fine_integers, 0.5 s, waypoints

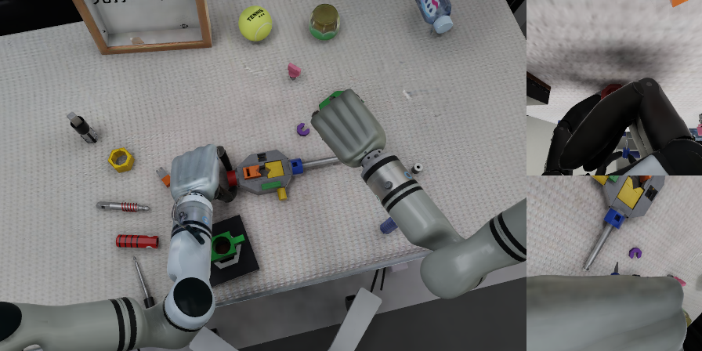R 434 -133 79, 25 3 -97, 83 51 23, 13, tips -14 99 105, -32 113 131, -29 87 77, -41 86 60, -60 81 54. L 410 59 15, 0 -71 -71, 100 -1 0, 28, tips 16 94 111, 42 117 138, 36 84 80, 49 85 63, 64 81 53. Camera 154 62 770, 31 -8 -95, -22 -98 0
43370,-13328,7938,14494,25393,2241,1322,-1439,9926,10474,-3162,11296,13135,-2865,8696,7747,-4089,8604,6006,-5985,8058,5429,40989,5930,1524,17682,17543,-7299,2772,1642,9438,11129,4162,11729,13812,3551,8420,8035,4857,8541,6337,6413,8107,5314

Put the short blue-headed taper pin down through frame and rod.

41750,-8279,8364,11111,26243,-190,0,-1442,9922,10484,-3162,11296,13135,-2865,8696,7747,-4089,8604,6006,-5985,8058,5429,41004,5945,1528,17688,17547,-7285,0,1670,9393,11214,4160,11716,13808,3551,8420,8035,4857,8541,6337,6415,8106,5317
